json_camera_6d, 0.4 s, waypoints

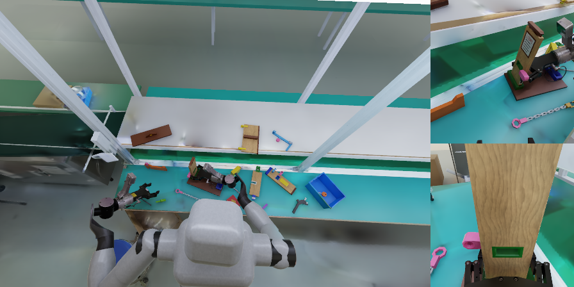R -137 184 1180, -90 -18 39, 36 -81 46, 64. L -357 259 1031, 57 -15 81, 76 46 -45, 69. Camera 1196, 2 -49 -87
{"right": {"position": [-0.137, 0.184, 1.180], "rotation": [-0.233, -0.559, -0.796, 0.361, -0.810, 0.462], "gripper": 0.064}, "left": {"position": [-0.357, 0.259, 1.031], "rotation": [0.306, -0.872, -0.382, 0.763, 0.465, -0.449], "gripper": 0.069}}

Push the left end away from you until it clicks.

{"right": {"position": [-0.133, 0.177, 1.183], "rotation": [-0.236, -0.560, -0.794, 0.369, -0.807, 0.460], "gripper": 0.023}, "left": {"position": [-0.357, 0.259, 1.031], "rotation": [0.306, -0.872, -0.382, 0.763, 0.465, -0.449], "gripper": 0.069}}
